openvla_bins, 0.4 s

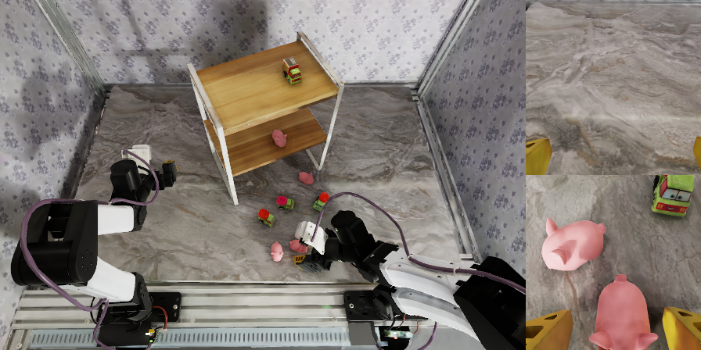R 102 196 853, -72 11 68, 33 -81 48, 56. L -324 -30 925, -3 -54 84, 100 -5 0, 93. Camera 852, -1 -50 -86

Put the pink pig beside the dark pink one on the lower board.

128 128 128 129 127 128 156 128 128 128 128 128 128 255
